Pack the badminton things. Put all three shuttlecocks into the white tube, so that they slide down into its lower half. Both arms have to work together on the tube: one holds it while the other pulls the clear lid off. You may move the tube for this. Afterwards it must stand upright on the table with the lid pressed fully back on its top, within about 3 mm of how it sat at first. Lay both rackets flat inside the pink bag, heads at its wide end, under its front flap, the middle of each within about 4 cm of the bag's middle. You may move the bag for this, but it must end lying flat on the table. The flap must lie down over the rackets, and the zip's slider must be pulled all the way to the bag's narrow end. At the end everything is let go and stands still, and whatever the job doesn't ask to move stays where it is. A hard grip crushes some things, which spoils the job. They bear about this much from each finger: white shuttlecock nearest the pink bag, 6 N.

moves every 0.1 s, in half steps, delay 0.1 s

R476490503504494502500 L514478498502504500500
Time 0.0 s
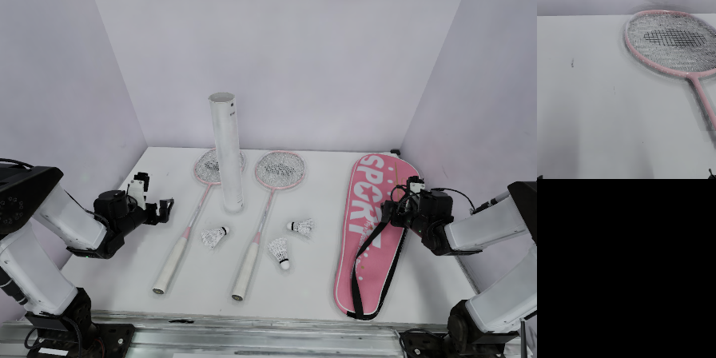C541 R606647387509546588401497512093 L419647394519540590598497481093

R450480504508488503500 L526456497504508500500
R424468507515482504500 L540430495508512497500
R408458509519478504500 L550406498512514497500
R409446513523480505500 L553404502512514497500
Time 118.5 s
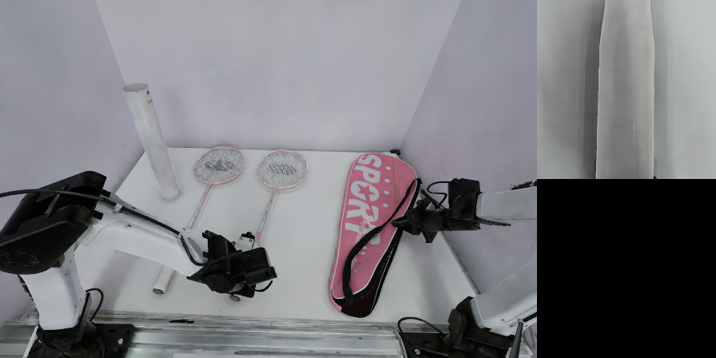C541 R598651372451570551449429548002 L488661334512590542596499473025

L449384512519524492490
L439404515518528498490
L435414516514534502490
L431422516512538503490
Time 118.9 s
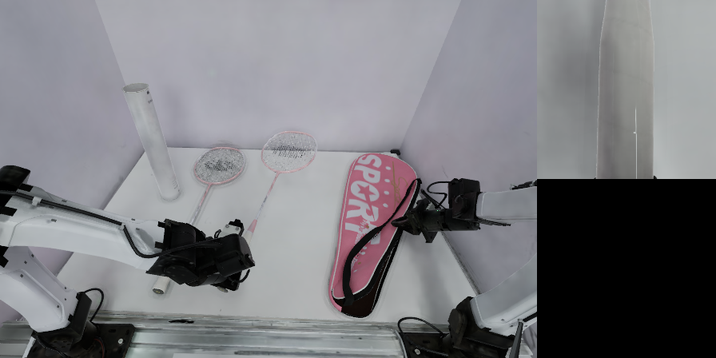C541 R598651372451570551449429548002 L481645334523586546593494463025

L433430512509540505490
L434428506506544503490
L438428503506546503490
L439436499506546503490
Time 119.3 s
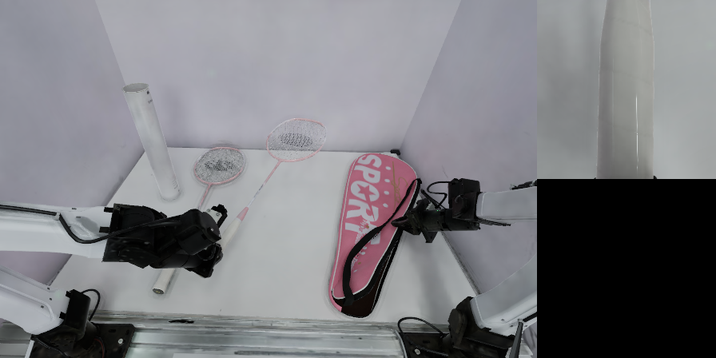C541 R598651372451570551449429549002 L471635337531584544586495449025

R491500509496504497499 L437438497507548505490
R480500517493510493499 L437438494505550505490
R473500523491512491499 L441442493505550505490
R458494537489518491499 L435448492504550502490
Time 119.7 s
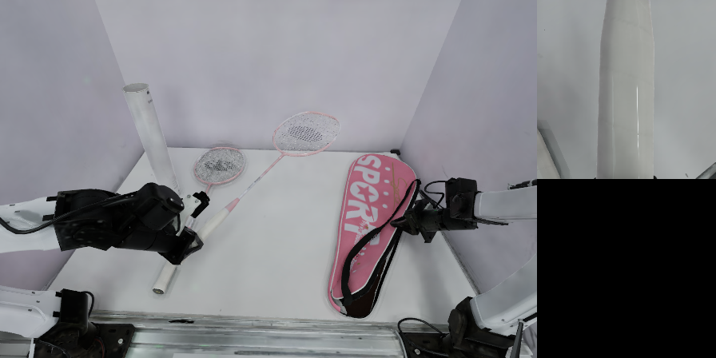C541 R596652373454574550447432551002 L460627338537584540577497436025

R451492548485524490499 L433450492506550497490
R465492543487524493499 L457456491505542495490
R463494547485528494499 L460474489507538493490
R464496549483532494499 L464492484507536491490
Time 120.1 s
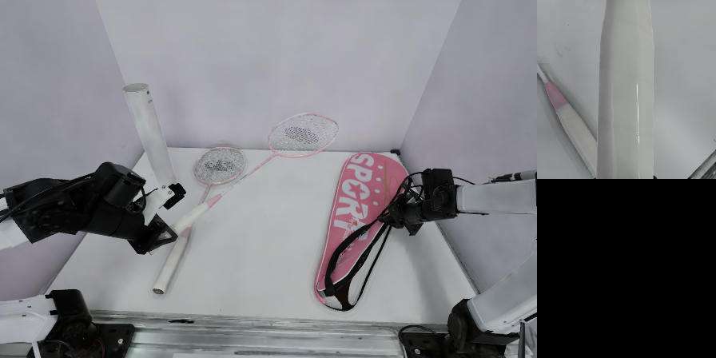C541 R589652377462579548444439557002 L448624339540585536569498428025

R453494558479538492499 L452504488509532489490
R449496561475540493499 L439510493511528489490
R450496554473542493499 L446512488510532487490
R452500550471544495499 L450514490508536487490
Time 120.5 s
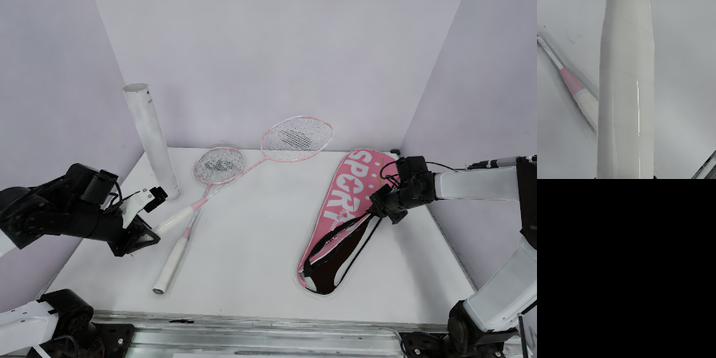C541 R582651385473585546445447565002 L437626340542583536567498426025

R451500546469544498499 L456514487510540485490
R449504542468546498499 L460514485510542485490
R446504539464546500499 L464514484512544482490
R446506535464546500499 L466512484512544480490
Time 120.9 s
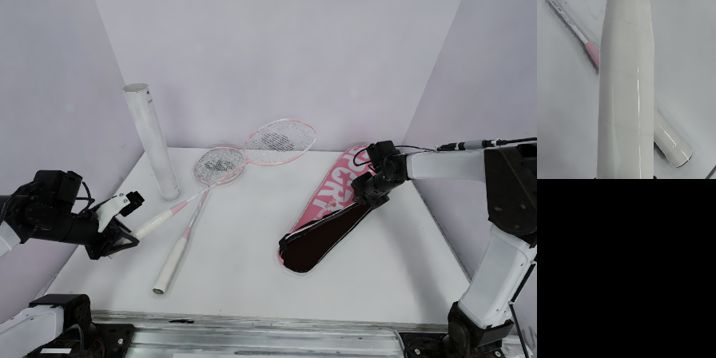C541 R573650396488591540451459577002 L422632341544583534565497424025

R445504531462546503499 L466510486515544478490
R445504525460546505499 L468506488517542478490
R444502523459546507499 L471492489518546482490
R442498523459548509499 L473476493519548488490
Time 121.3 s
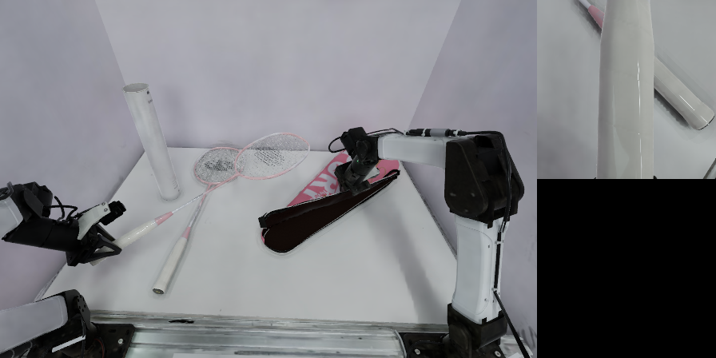C541 R565649405499595530459472587002 L411640339551582525556490418025

R444496523463548510499 L480452498520552496490
R446492523465548512499 L486440500516552502490
R460494505474540515499 L491440491509550507490
R473494489480532519499 L492446481499548510490
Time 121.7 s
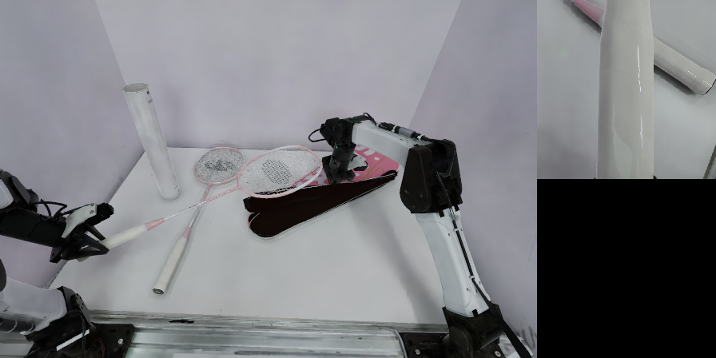C541 R559649412507598518470485594002 L404636340552583518537497407025

R481494476486526520499 L505464487495544511490
R479494478488524522499 L519482494491540509490
R480494480488524522499 L545508509493530505490
R480494480488524522499 L557524521494518501490
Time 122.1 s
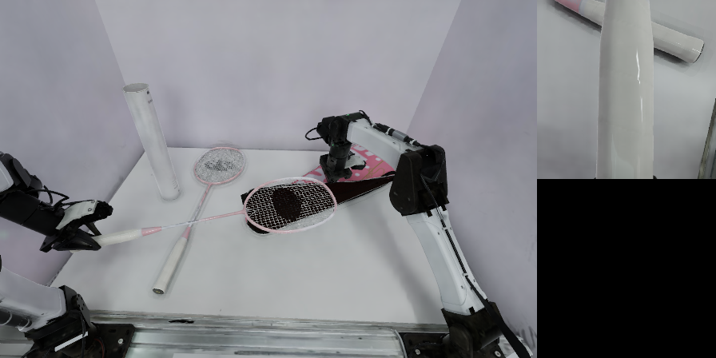C541 R559649412508598517471486595002 L404636340547588505517496401025

R478494481488524522499 L549520526500506498490
R476494483490520521499 L549528526497498494490
R471494489494516521499 L546528527497494494490
R469494496496510521499 L548528527497496494490
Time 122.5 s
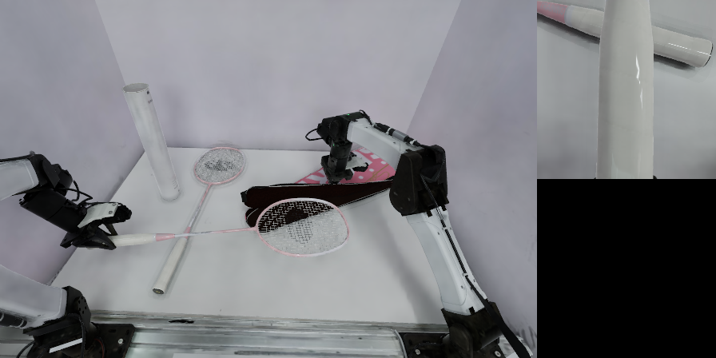C541 R560648410510599513477489597002 L410641345543590503511498401025

R469494498498508520499 L543522521497496492490
R472494499498502518499 L534514518497494492490
R472496501498498518499 L532510514497494492490
R472496499498496516499 L531508508497496492490
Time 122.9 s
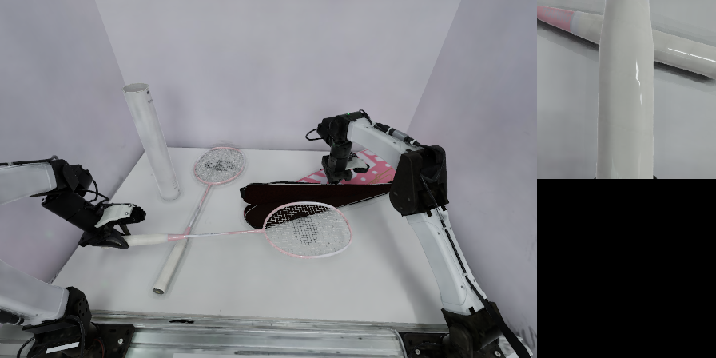C541 R560648409509599513482489598002 L414645348541591503512498401025

R476498499498496514499 L531506504497498490490
R477502497497494512499 L527504503497498490490
R482502498497494510499 L527504503495498491490
R484502500499494508499 L528504501495500491490
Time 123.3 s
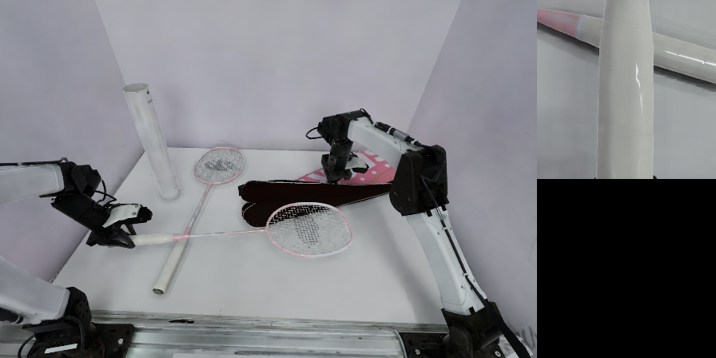C541 R558648409505599512483489598002 L415648350541591503512498401025

R488502501499496506499 L526502499495500491490
R492502503 L522498495495500491490
R496502502 L519494494497498490490
L517492492497498490490
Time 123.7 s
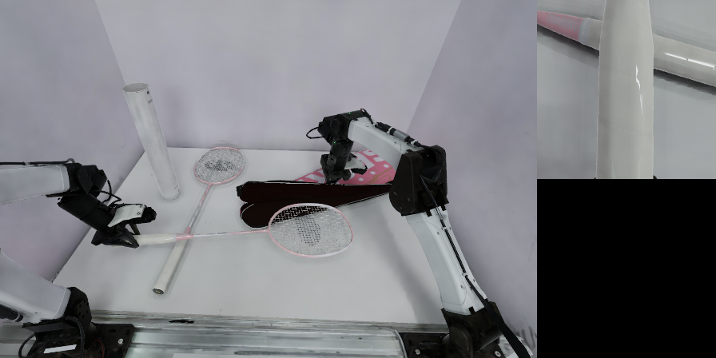C541 R557648409502599511483490598002 L416649351540591503512498401025

L519492490497500490490
L517490490497500490490
R502500504 L519490490497500490490
R504500503 L517490490497500490490
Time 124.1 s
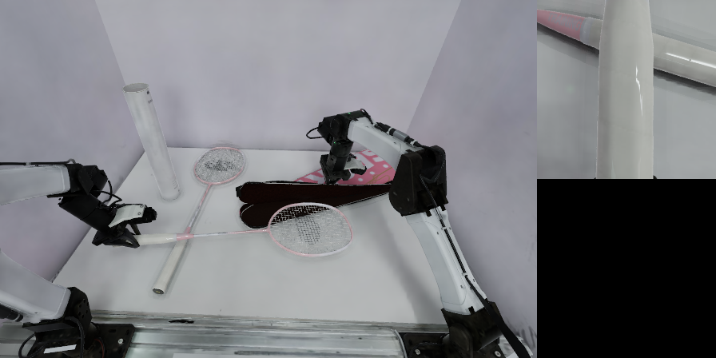C541 R557648409501599510483490598002 L417649351540592503513498401025

R504500503 L515490490497500490490
R504500503 L513490492497500490490
R504500503 L511490495499500492490
R504500503 L508492497
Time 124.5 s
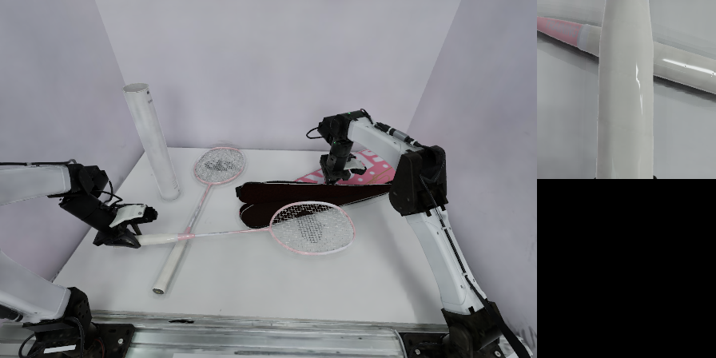C541 R557648409501599510483490598002 L418649351543590502512496401025

R504500503 L504494498
R504500503
R504500503
R504500502
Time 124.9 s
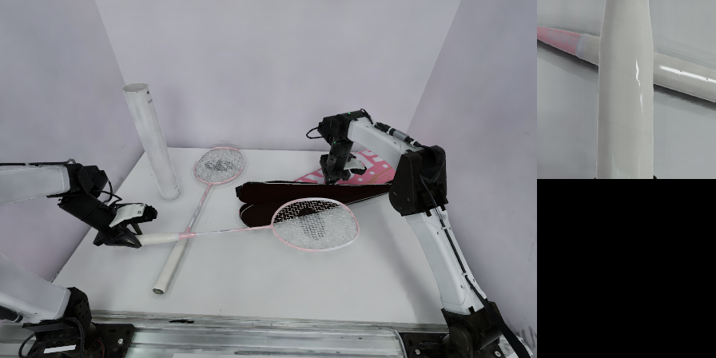C541 R557648409501599510483490598002 L419648350544590502512496401025

R506500501
R506500501
R506498499
R504498500
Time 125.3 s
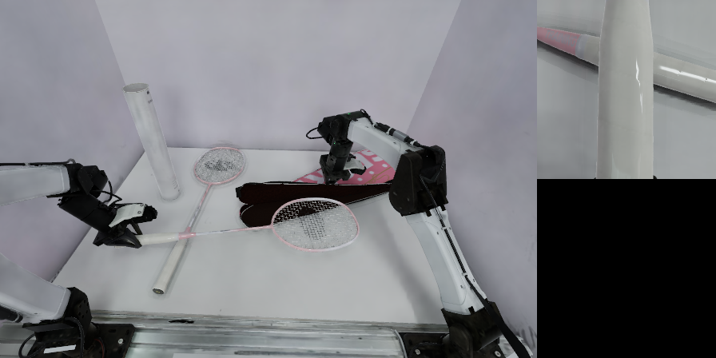C541 R557648409501599511482489598002 L419648350544590502512496401025

R504498500
R504496500502500498514 L515506522500484504490
R504498500502500498508 L532510545501468506490
R504496500502500498505 L559514539503458510490
R506492497 L571514534510450513490
R506488499 L554510528512456515490
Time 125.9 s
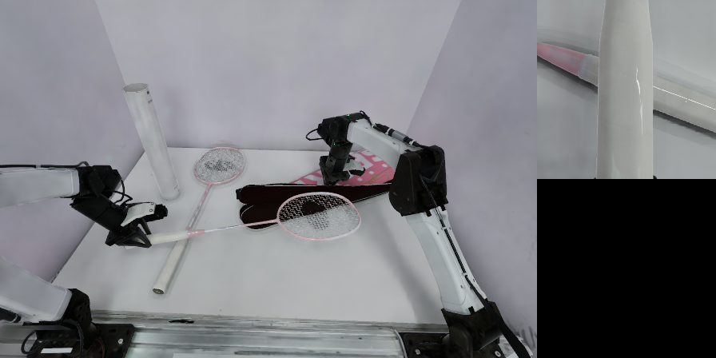C541 R556650409500599511481490598007 L428650350542591503522493403025

R506488499502502498493 L552504530514462512490
R504488500502502498493 L557504535513468510490
R506488499 L552508534513472508490
R505488495 L561506535515476506490
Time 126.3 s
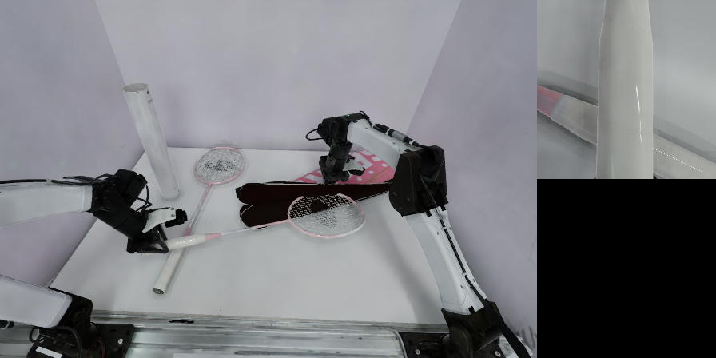C541 R556650410500599511482489598002 L439652348538592506530494405025

R505488495 L565504537515480504490
R504488498 L559502537515486504490
R504488500 L565502553514486502490
R502488502 L567496574518482500490
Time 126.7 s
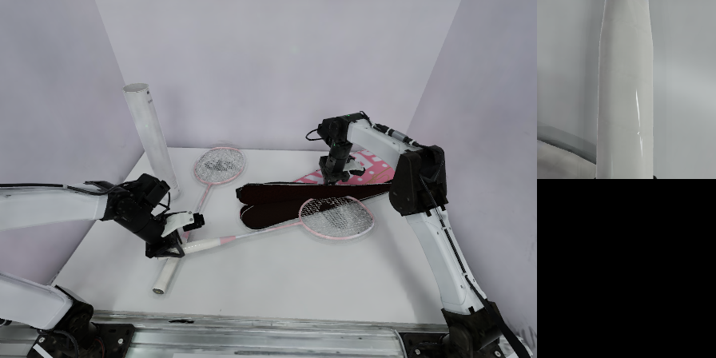C541 R556650409500599510482490598002 L449653346537593506533493406025

R502488502 L572496594520480498490
R502488502 L573494606524478497490
R500490504 L563500609524478495490
R501490506 L557504608524478495490
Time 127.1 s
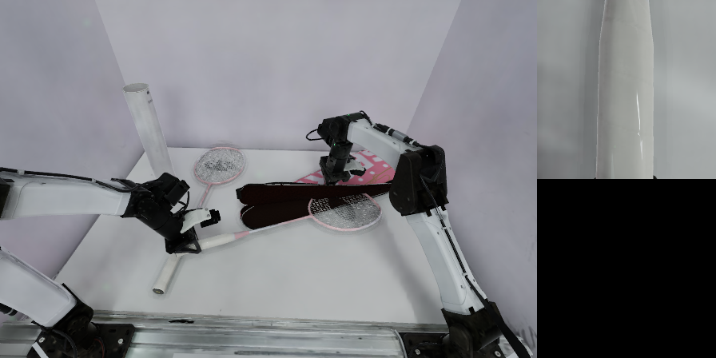C541 R557649409501600510482490598002 L457655352538592508536493407025

R499492506 L551510603522480497490
R497496504 L548514597520482498490
R496500502 L545514591520484498490
R496500502 L541514588520486498490
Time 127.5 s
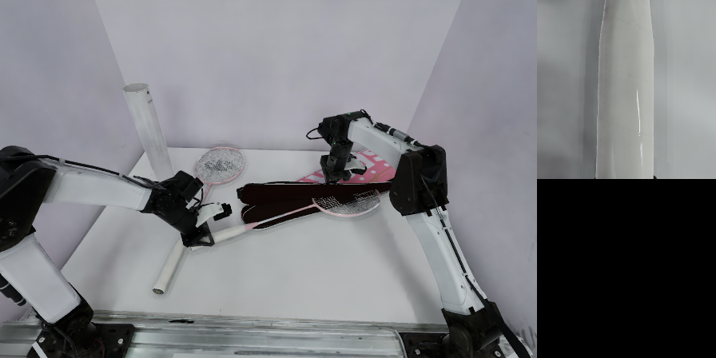C541 R557648409502599511482490598002 L465660361539591511542493409025

R496500502 L536514580518488502490
R496500502 L533516575515490504490
L524508562515492504490
L514504551515492504490
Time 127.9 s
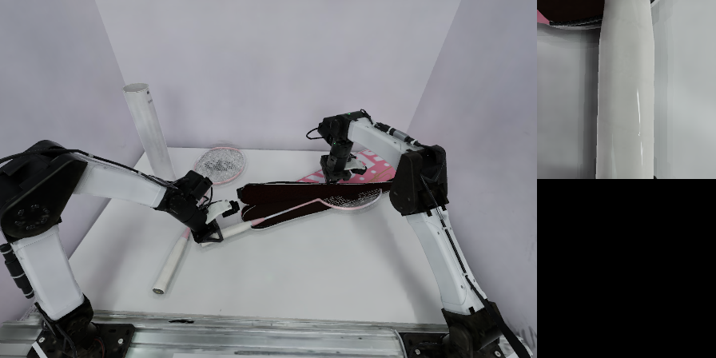C541 R558648409503599511482490598002 L470663367540591512543493410025

R494500501 L505500540515492506490
R496500500 L503500538515492506490
R496500500 L503500538515492506490
R496500500 L503500538515492506490
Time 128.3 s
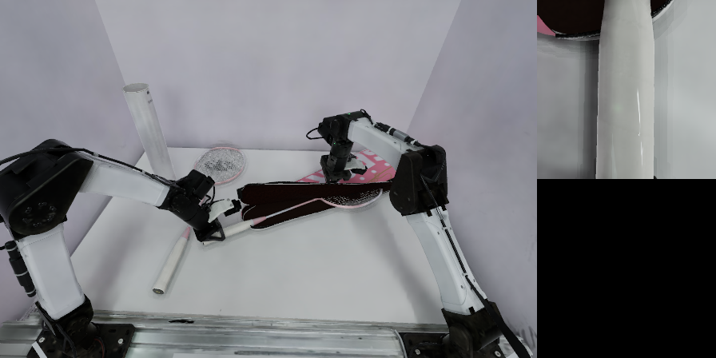C541 R558648409503599511482490598002 L470664367540591513543494410025

R496500500 L502500536513494505531
R496500500 L499500528511494505531
R496502500 L498498518508496503528
R496502500 L499494512
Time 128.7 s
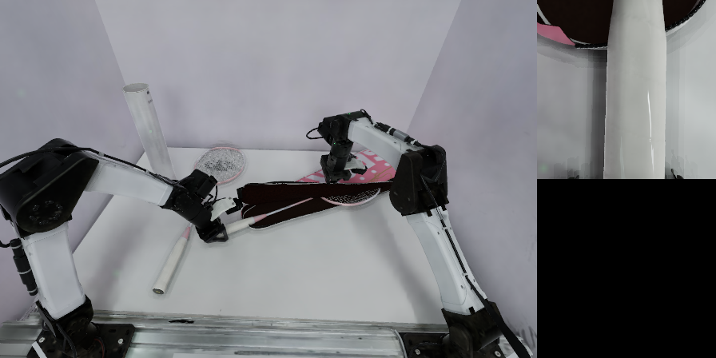C541 R557648409502599511482490598002 L470665371537591518546499411054

L503492506
L504494502
L504494500
L497470494
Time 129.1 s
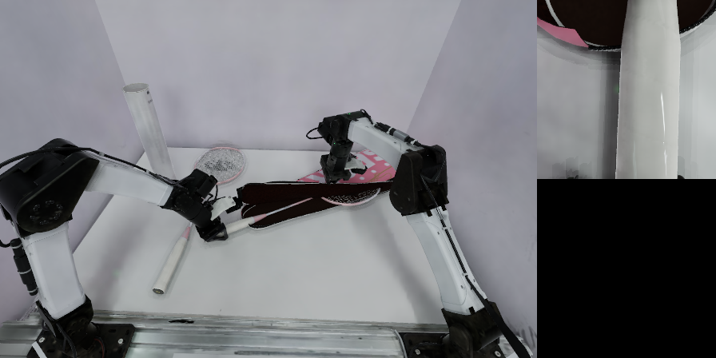C541 R557648409502599511482489598002 L470664372536591520547501411054

L491446491
L477422479498496496495
L466404470500490496495
L468424470498490496500
L456460455492478499500
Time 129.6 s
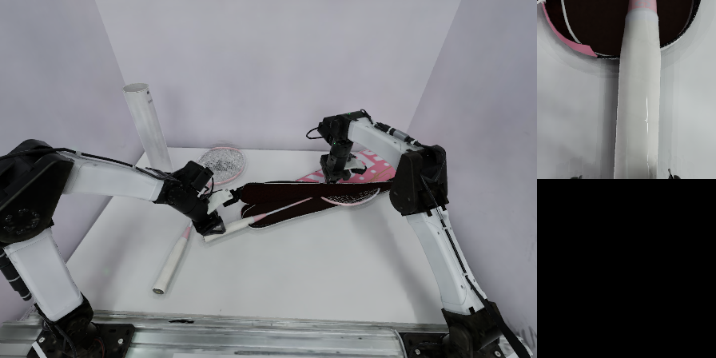C541 R557648409502599511482489598002 L469651371539589524548502412050

L442500440486464500500
L427520426482452502500
L422518423484446500500
L431506430488444497500
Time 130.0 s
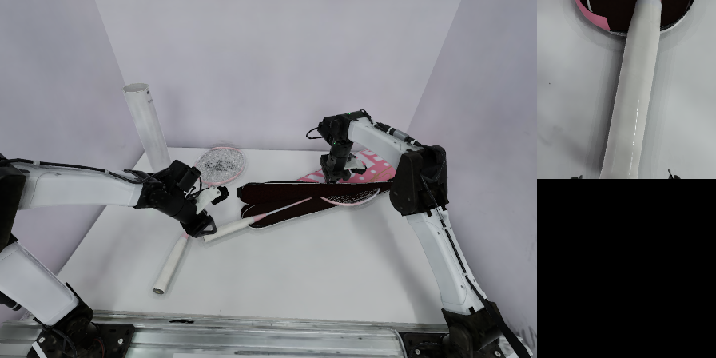C541 R557648409502599511482489598002 L461649364536589528563498423050

L433508431489444495500
L429514430488442497500
L425518428486440500500
L423520429486440500500
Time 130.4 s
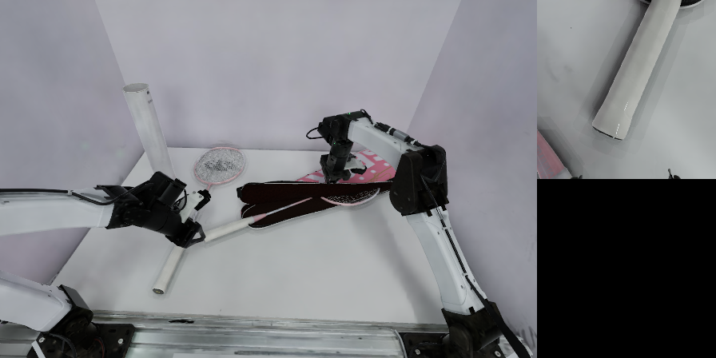C541 R557648409502599511482489598002 L455647356533588535580494440050

L423522431484442500500
L435528445486454504500
L440530451485460506500
L444534454485464508500
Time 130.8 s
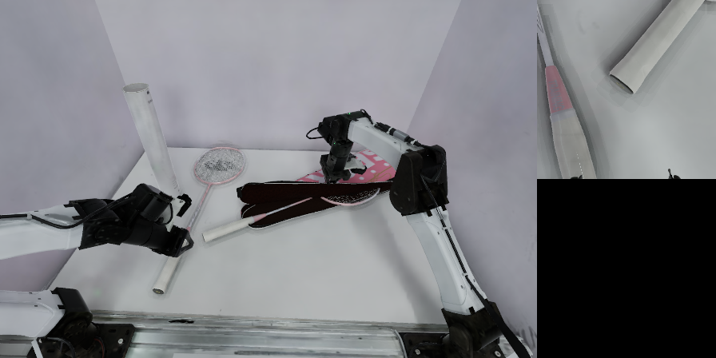C541 R557648409502599511482489598002 L449645350529587540591488459050

L442534453487466508500
L444530456489470507500
L452530466489476509500
L456530469489480509500
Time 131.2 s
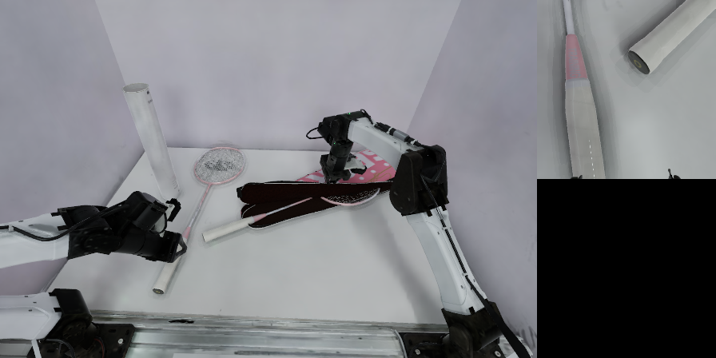C541 R557648409502599511482489598002 L445645346526587542595486472050

L458534471489482511500
L458532467491484511500
L458530469491484511500
L458530469491484511500
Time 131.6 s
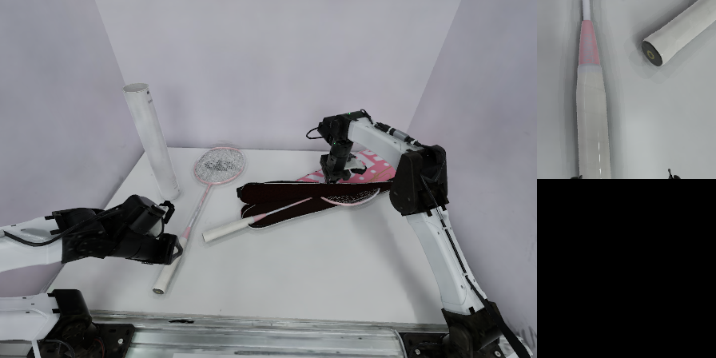C541 R557648409502599511482489598002 L443645344523588542596485478050

L461530475491486511500
L465532478492490513500
L468530482493494513500
L472530483493496513500
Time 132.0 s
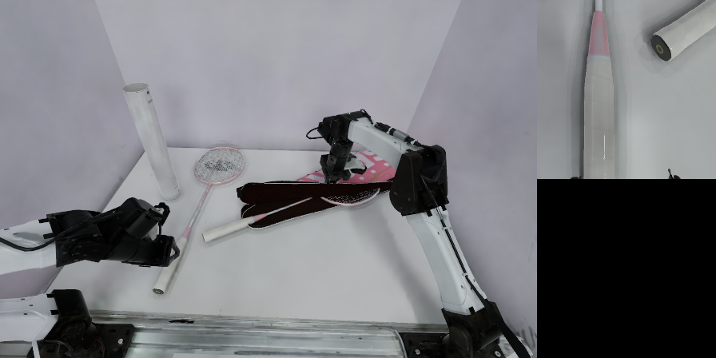C541 R557648409502599511482489598002 L441645343522588542597484483050

L472530483493498513500
L472530483493498513500
L476526485495498511500
L485514492497498506500
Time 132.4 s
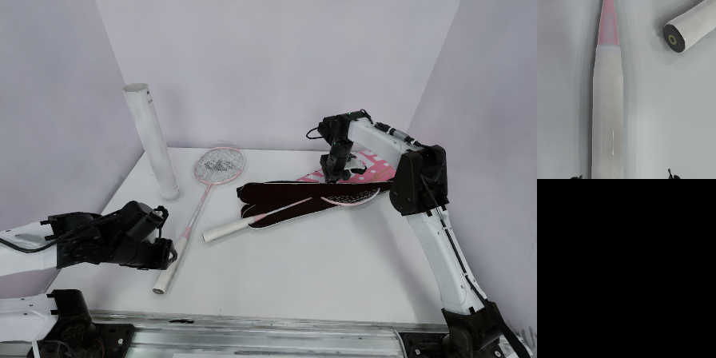C541 R557648409502599511482489598002 L438648341518590540598488484050

L494504497
hold
hold
hold
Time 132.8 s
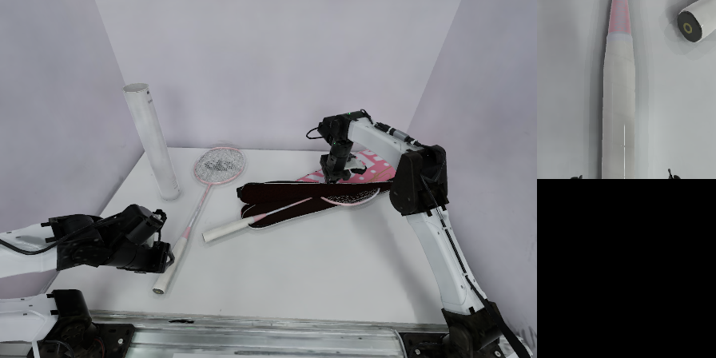C541 R557648409502599511482489598002 L437649341516590540598489484050

hold
L520506518509500489500
L538512534518500480500
L529540525512500484500
L516556514505500493500
L509542509
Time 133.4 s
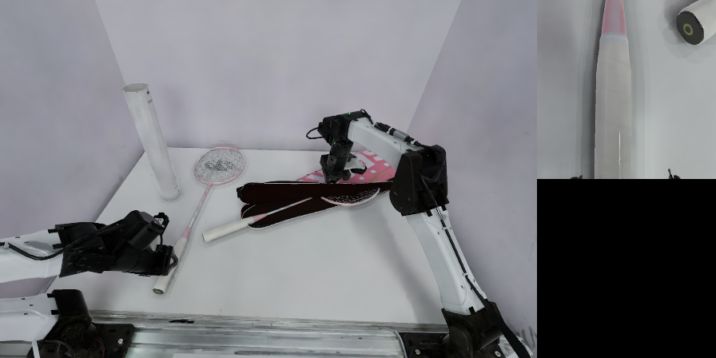C541 R557648409502599511482489598002 L439656341518589541598487484050

R500502498 L511528511503500496500
R500506498504500502499 L516512514507500491500
R500508498 L509520509503500496500
R500506500508500501499 L496532497498500502500
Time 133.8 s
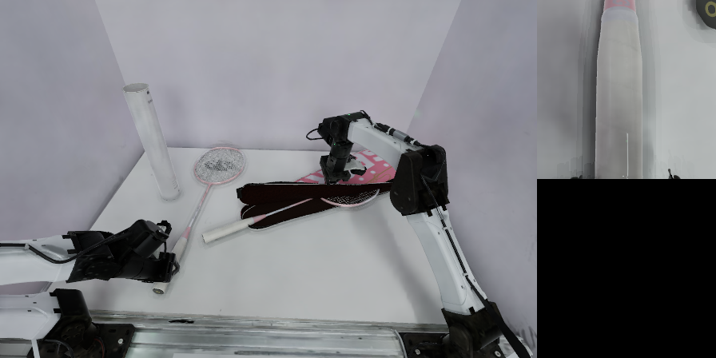C541 R557649409501599511482489598002 L438660341518590541598488484050

R501500506508500499499 L496524498
R501498508508500499499 L500512502
R499498508506500499499 L505502505
R499498508 L505502505
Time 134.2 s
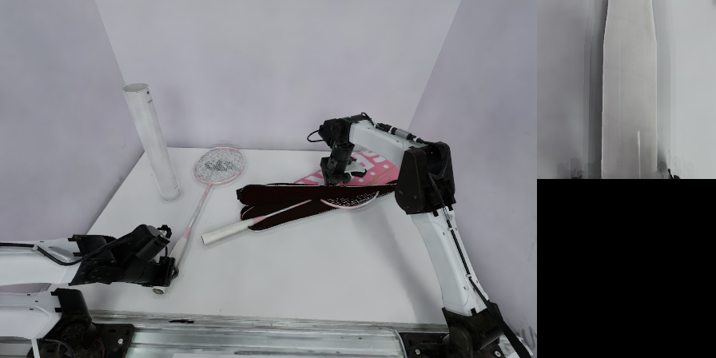C541 R557650408500599512482488598002 L437664340516590539598489484049

R499498508 L504502503502500500460
R499498508 L504502503502500500460
R501498506 L504500503502500500466
R501498506 L502500504500500498477
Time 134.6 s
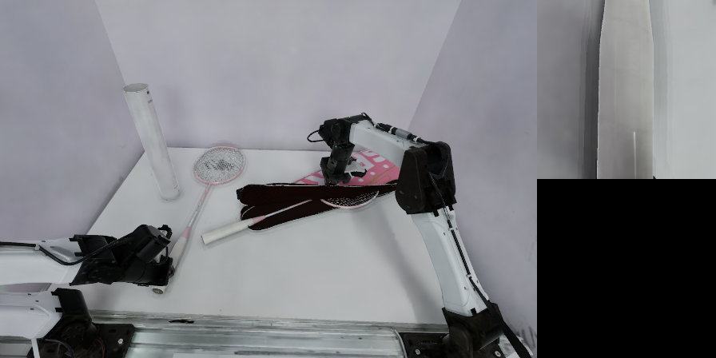C541 R557650408500599513482487598002 L437664341516590540598490485024

R500498504 L502500502500500498477
L502500502500500498477
L504474498506502497490
L503448496511502495490
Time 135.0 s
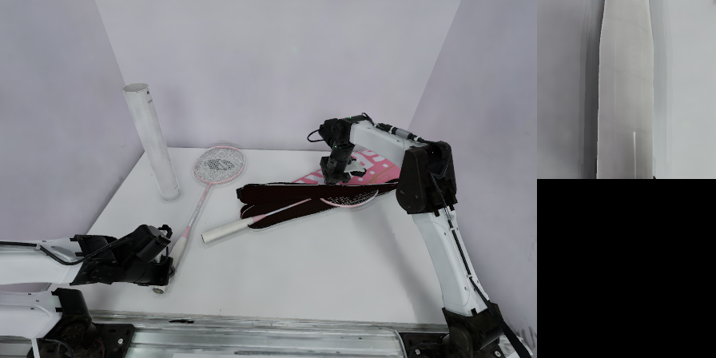C541 R557650409500599515482485597002 L437664341516590540598490485024

L501418494517504492490
L502396496519508492490
L498414502515504494490
L498410502512516499490
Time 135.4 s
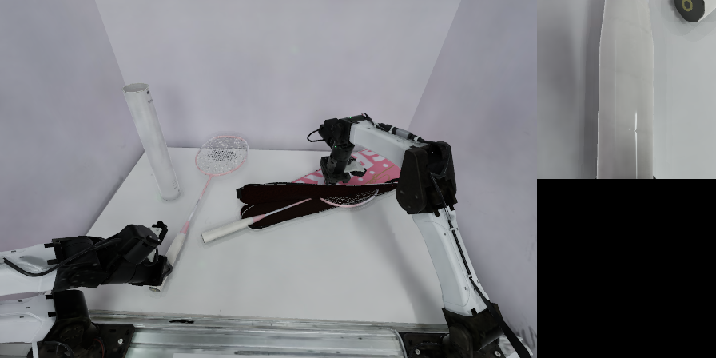C541 R557650409500599515482485597002 L439653339524586546597484480024

L495412495508528503490
L497418494507532505490
L503408492504542503490
L507400487504550502490
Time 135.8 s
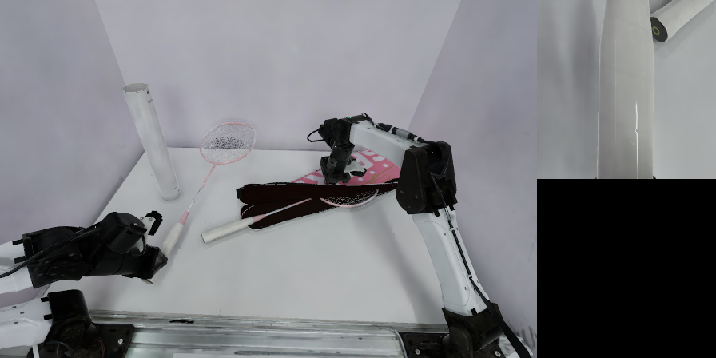C541 R557650409500599515482485597002 L438644338528585546594485470024

L508416487504544502490
L506426485506544497490
L500444484508544497490
L488454487509542493490
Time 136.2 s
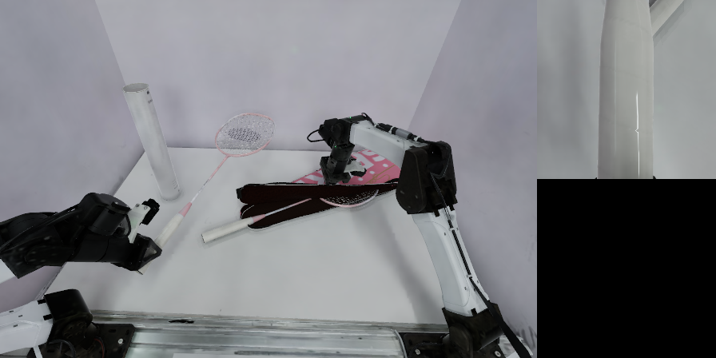C541 R557650409500599515482485597002 L437636337534585540588486455024

L485458494515540488490
L487468493518542486490
L489476491518544484490
L491488489518548484490
